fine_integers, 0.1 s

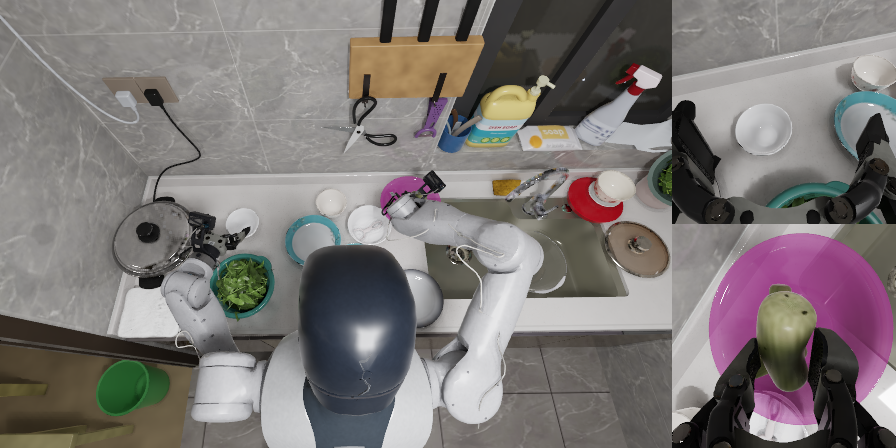R 581 -264 347, 60 -31 -73, -70 -65 -30, 43. L 456 341 460, 92 -27 -28, -28 -96 2, 121. Camera -2 10 1401, 43 1 -90, -1 -100 -1
58107,-26436,34742,26049,-13185,11437,4270,45602,34057,45987,23569,-3110,17555,12060

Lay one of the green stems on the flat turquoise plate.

57971,-26345,34887,26084,-13233,11426,0,45602,34057,45987,23569,-3110,17555,12060
